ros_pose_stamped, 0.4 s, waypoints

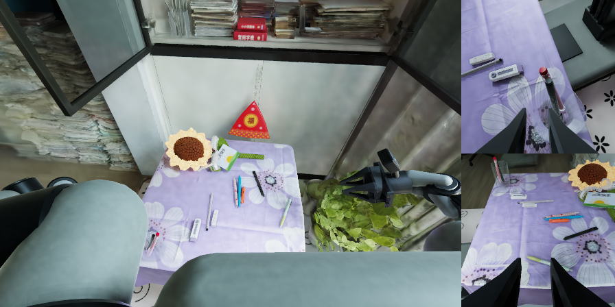R 386 -252 227, 15 91 -38, 99 -16 0, 26. L 323 306 163, -20 -67 -72, -91 40 -12, 20. Base. Camera 63 62 692, 70 -1 -72, -1 -100 0
right_pose: {position: {x: 0.3862, y: -0.2521, z: 0.2271}, orientation: {x: -0.634, y: -0.538, z: -0.423, w: 0.361}}
right_gripper: {position: 0.0259}
left_pose: {position: {x: 0.3230, y: 0.3060, z: 0.1630}, orientation: {x: 0.486, y: -0.789, z: 0.250, w: 0.281}}
left_gripper: {position: 0.0196}
base: {forward: 0.0000, left: 0.0000, turn_left: 0.000}

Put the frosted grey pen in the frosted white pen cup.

right_pose: {position: {x: 0.3861, y: -0.2519, z: 0.2270}, orientation: {x: -0.634, y: -0.538, z: -0.423, w: 0.361}}
left_pose: {position: {x: 0.3568, y: 0.2597, z: 0.1650}, orientation: {x: 0.343, y: -0.903, z: 0.191, w: 0.175}}
left_gripper: {position: 0.0209}
